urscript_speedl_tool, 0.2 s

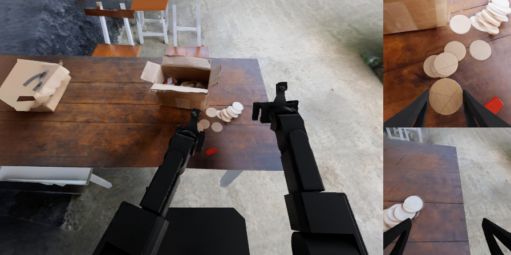R 298 517 391, 10 55 83, 99 -13 -3, 99. L 13 586 300, 21 77 61, 94 0 -33, 46. Base. Camera 641, 1 87 49, 100 -1 0

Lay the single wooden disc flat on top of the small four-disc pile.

speedl(in_tool([0.000, 0.000, 0.000, 0.00, 0.00, 0.00]), a=5) # right
rq_move(2) # right
speedl(in_tool([0.087, 0.003, 0.031, 0.00, 0.11, 0.02]), a=5) # left
rq_move(150) # left
set_base([0.000, 0.000, 0.00])
